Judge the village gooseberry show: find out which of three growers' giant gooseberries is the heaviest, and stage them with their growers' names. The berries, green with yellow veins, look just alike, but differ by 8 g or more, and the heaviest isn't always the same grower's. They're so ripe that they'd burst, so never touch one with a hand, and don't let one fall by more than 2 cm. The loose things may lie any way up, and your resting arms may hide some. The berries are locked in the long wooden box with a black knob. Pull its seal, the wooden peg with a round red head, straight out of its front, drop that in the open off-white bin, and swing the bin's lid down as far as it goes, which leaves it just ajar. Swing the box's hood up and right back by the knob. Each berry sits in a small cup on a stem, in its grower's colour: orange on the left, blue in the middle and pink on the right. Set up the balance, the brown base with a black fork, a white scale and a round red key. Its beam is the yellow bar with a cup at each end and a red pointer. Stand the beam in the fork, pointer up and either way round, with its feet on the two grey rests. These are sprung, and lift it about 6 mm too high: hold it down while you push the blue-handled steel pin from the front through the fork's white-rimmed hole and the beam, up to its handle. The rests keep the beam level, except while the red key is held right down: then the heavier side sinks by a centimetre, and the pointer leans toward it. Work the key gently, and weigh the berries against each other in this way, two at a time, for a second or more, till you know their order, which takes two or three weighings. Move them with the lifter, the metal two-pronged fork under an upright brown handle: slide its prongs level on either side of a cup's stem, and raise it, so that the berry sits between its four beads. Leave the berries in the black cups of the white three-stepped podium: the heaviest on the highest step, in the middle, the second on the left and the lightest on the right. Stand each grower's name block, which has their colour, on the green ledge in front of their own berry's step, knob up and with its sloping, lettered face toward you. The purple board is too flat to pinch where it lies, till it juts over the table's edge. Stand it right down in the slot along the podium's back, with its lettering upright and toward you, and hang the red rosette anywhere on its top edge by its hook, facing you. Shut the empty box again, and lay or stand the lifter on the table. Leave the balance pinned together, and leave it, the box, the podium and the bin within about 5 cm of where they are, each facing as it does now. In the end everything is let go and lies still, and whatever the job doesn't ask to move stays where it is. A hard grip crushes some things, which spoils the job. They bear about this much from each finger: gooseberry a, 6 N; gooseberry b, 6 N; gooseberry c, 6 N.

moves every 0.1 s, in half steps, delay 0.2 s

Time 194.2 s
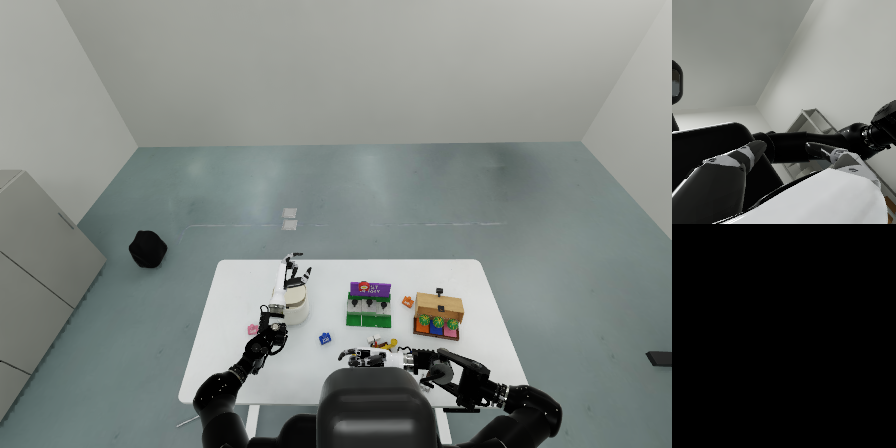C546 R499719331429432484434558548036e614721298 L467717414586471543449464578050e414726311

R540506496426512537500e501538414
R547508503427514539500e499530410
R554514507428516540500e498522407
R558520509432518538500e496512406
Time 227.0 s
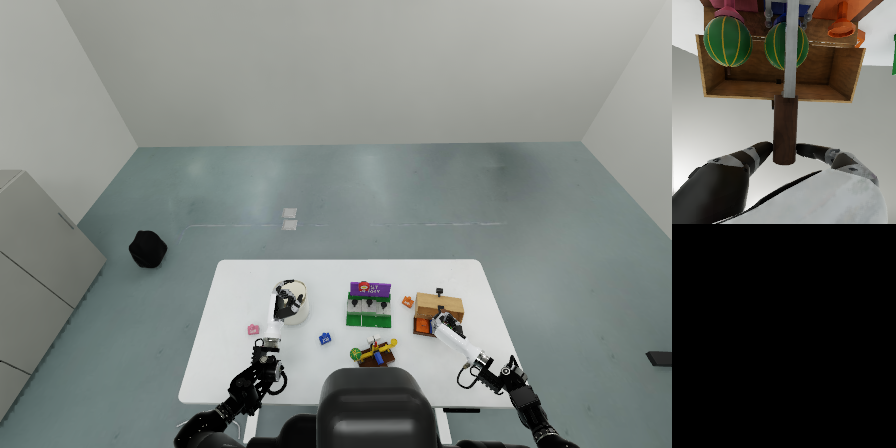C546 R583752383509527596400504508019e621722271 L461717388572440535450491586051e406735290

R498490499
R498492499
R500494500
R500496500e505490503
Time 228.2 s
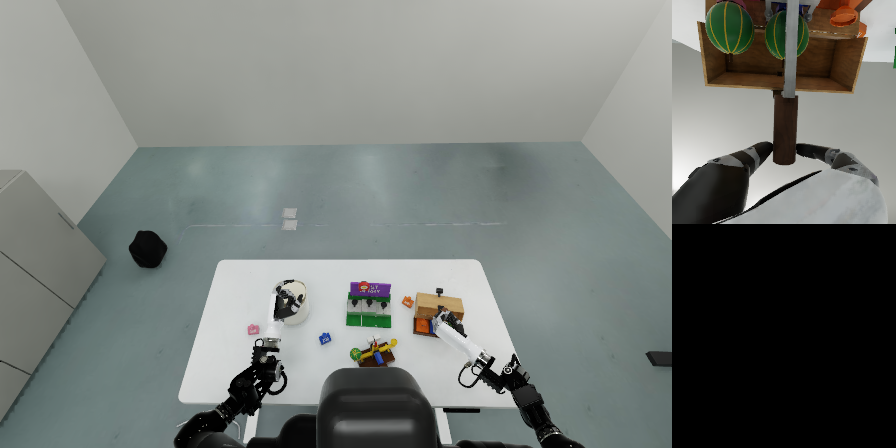C546 R583750383509527596400504508019e622720271 L461717388572440535450491586051e406735290

R500492500
R500482500
R502472501
R502474501
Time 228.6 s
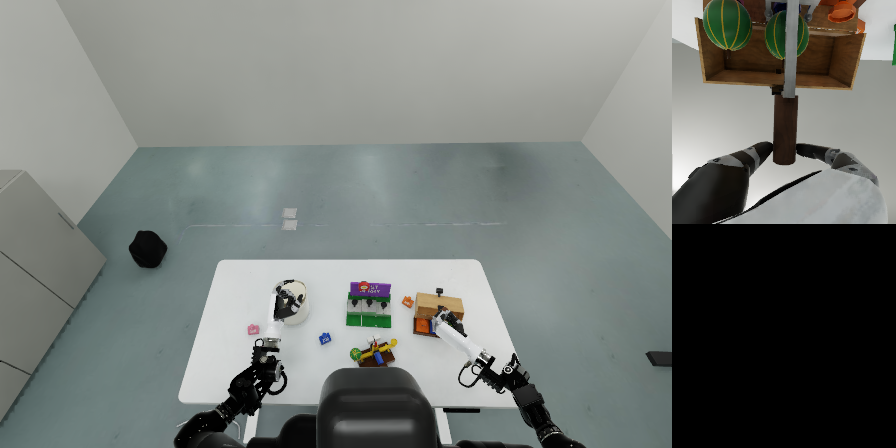C546 R583748383509527596400503508019e622719271 L461717388572440535450491586051e406735290

R501482498
R501492498
hold
hold
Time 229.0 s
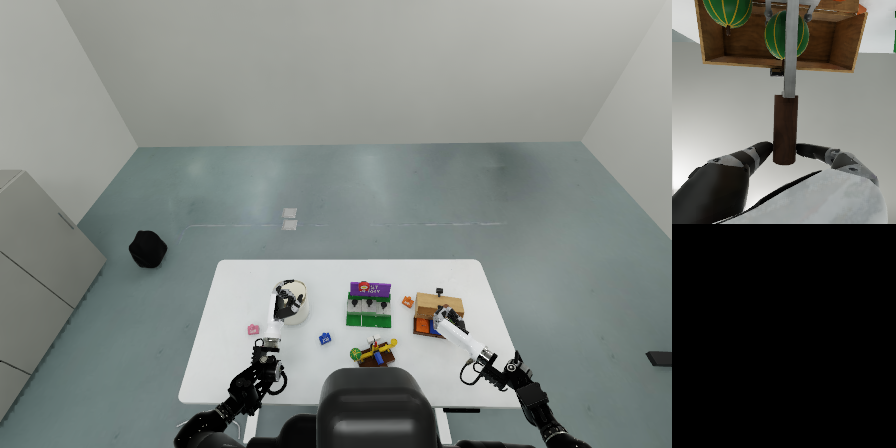C546 R583744383509527596400504508019e623716270 L461717388572440535450491586051e406735290

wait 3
R495498492
R492496483500498500490
R481494465500496500490
R476490450500496500490
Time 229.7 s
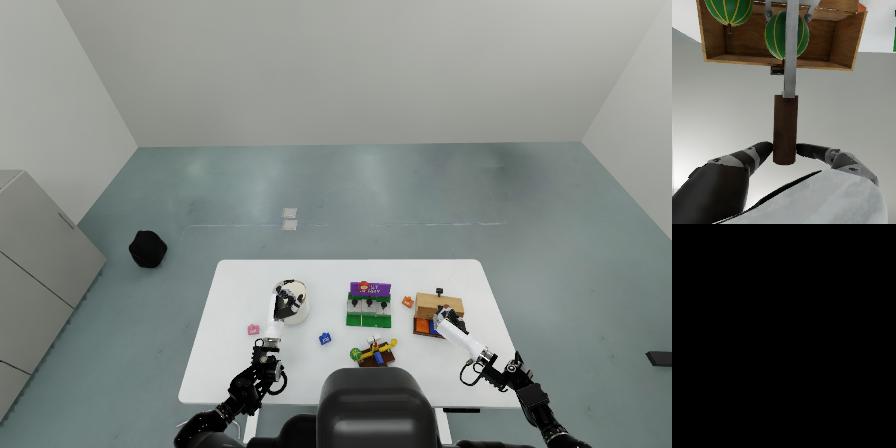C546 R582743381508527596400504507019e624714268 L461717388572440535450491586051e406735290

R468490441498494499490
R466490437498492499490
R474494451498494499490e499484464
R473496453498494499490e495494462
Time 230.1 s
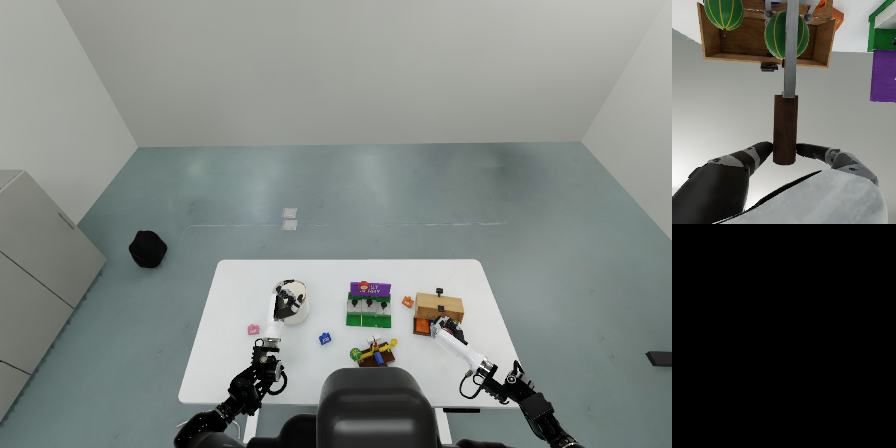C546 R576740370505526596400504504019e625708262 L461717388572440535450491586051e406735290

R464492445499494502490
R469494455
R463494461498492499490
R451490458500490500490e489510468
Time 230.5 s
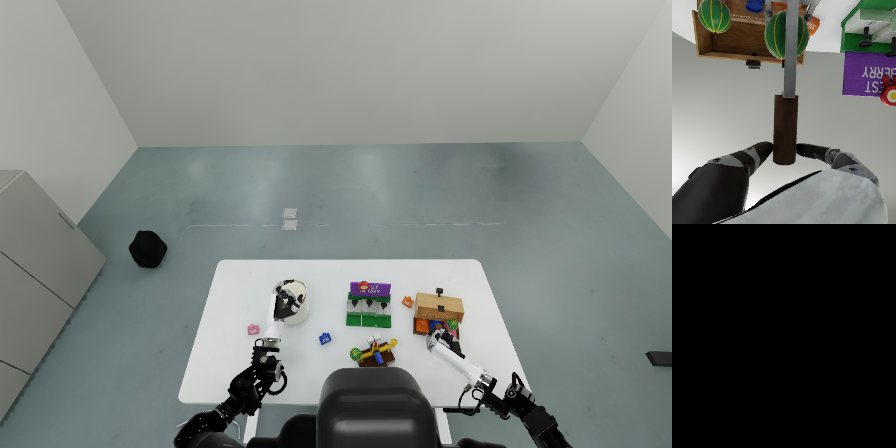C546 R570738361501527596400504500019e625705256 L461717388572440535450491586051e406735290

R460494466499492502490e488522467
R457494483498494503490
R438494490500490500490
R452490494502492501490
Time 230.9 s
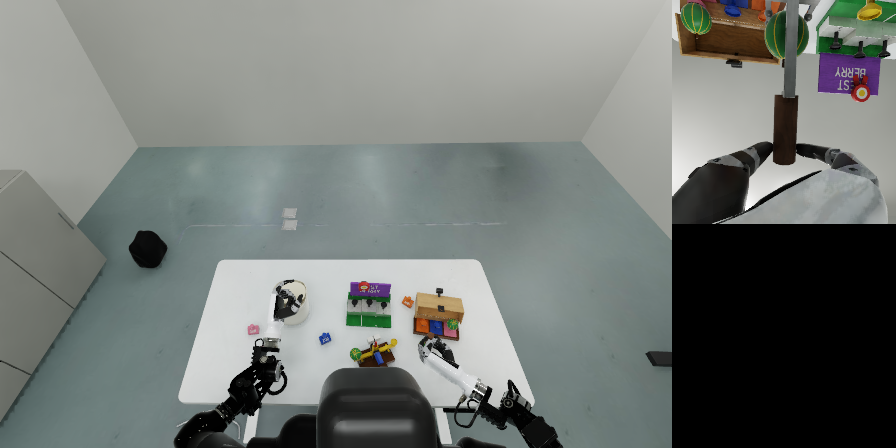C546 R561737355496528596400505494019e624706253 L461717388572440535450491586051e406735290

R458494512502492501490
R453500523502492501490
R454494526503492502490
R467496527501494503490
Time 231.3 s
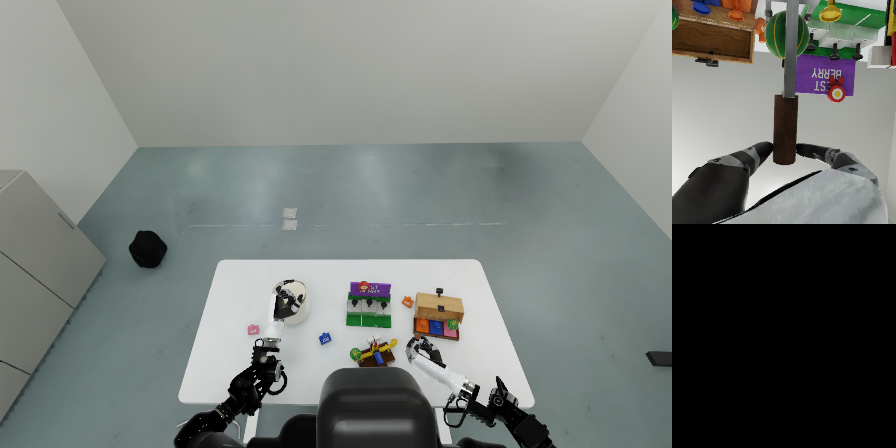C546 R550736356489527596401505487019e623711257 L461717388572440535450491586051e406735290

R476500523
R483502520502498501490
R485502517
R489502514500498500490
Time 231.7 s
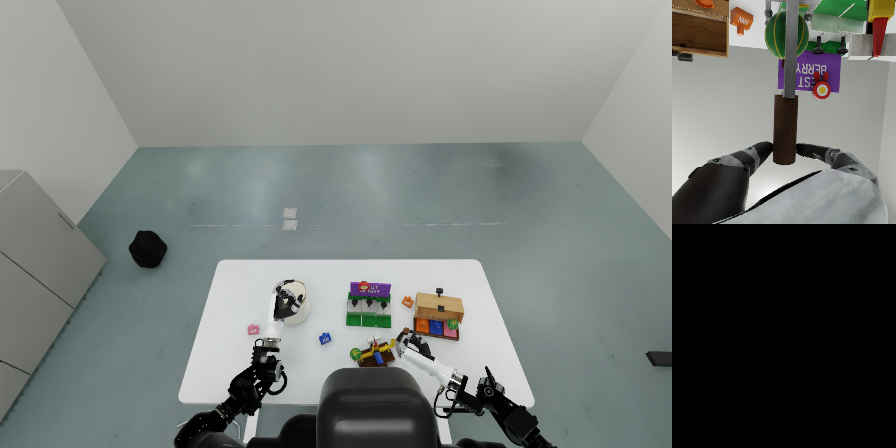C546 R545736360486527595401504484019e622718263 L461717388572440535450491586051e406735290

R493502512
R493504512
R491504511500498500490
R490504513
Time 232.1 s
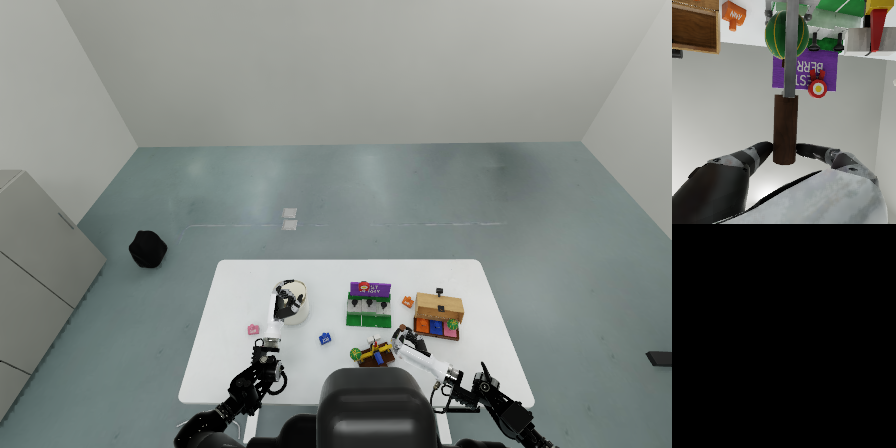C546 R542736362485526595402504483019e621721266 L461717388572440535450491586051e406735290

R494504510
R500502504e504496509
R502504504e506492506
R503504502
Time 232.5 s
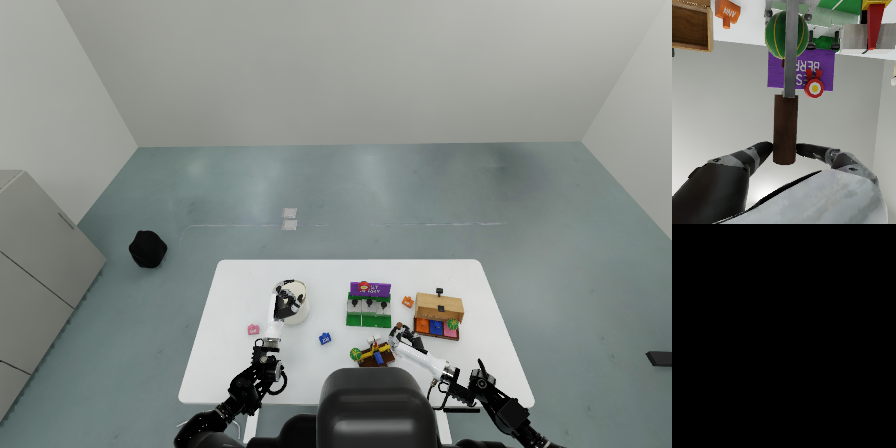C546 R541736363484526595402504482019e620723267 L461717388572440535450491586051e406735290

R503504502
R503504502
hold
hold
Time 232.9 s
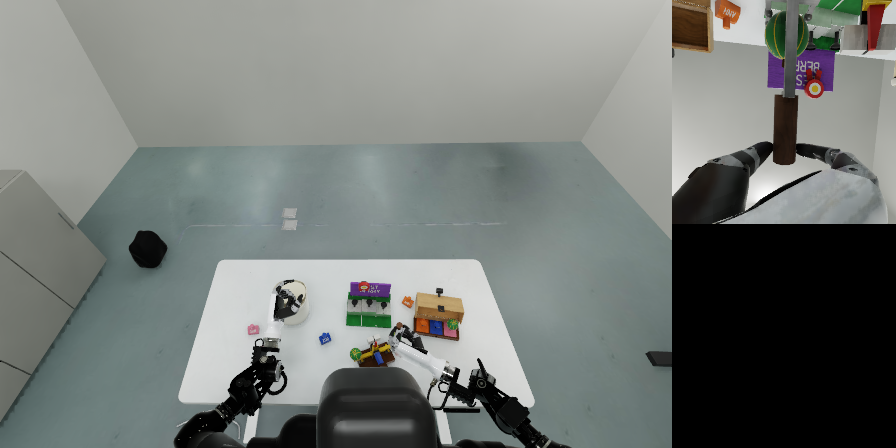C546 R541736364484526595402504482019e621722268 L461717388572440535450491586051e406735290

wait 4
R500504500
R500506500
R499512502
R497518501499498502490
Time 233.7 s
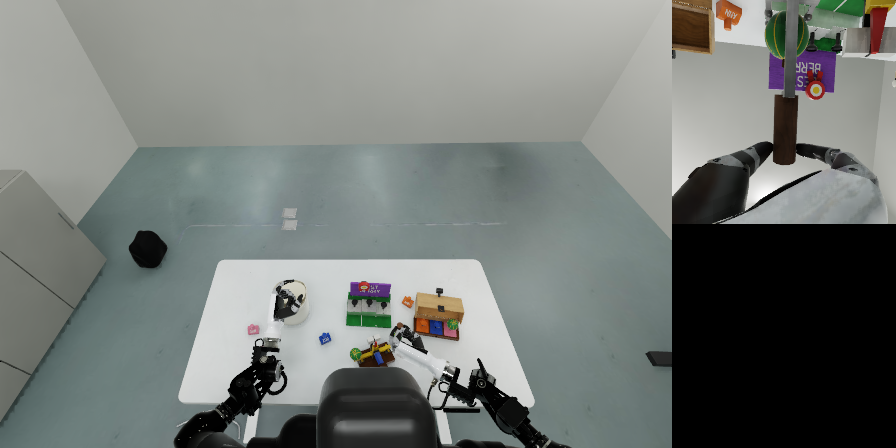C546 R541737364484526595402504482019e620722268 L461717388572440535450491586051e406735290

R498520499
R500520500
R500512500
R500510500e502496504
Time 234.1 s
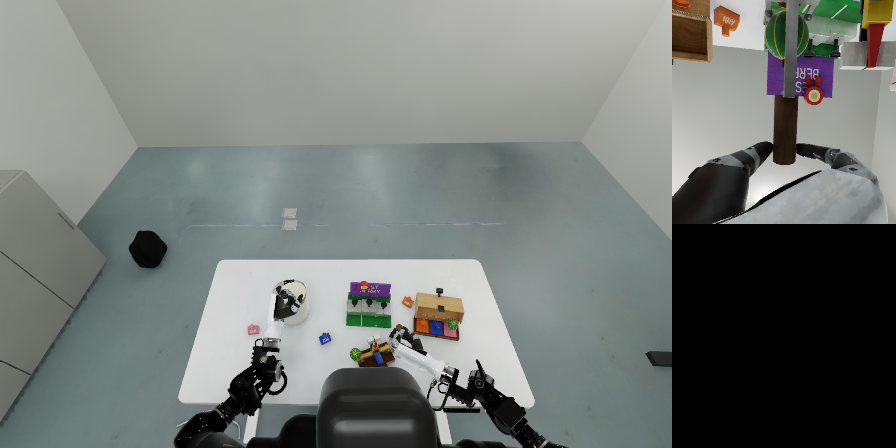C546 R541741364483526595402504481019e620724268 L461717388572440535450491586051e406735290

R500512500e503496507
R503512502
R502510501
R502512501
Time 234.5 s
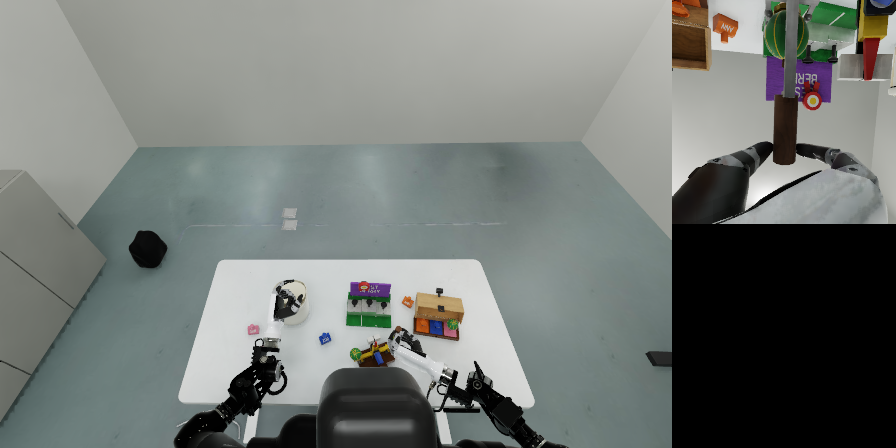C546 R541743364483527595402504481019e620724268 L461717388572440535450491586051e406735290

R500510500
R500508500
R500504500
Re504494505
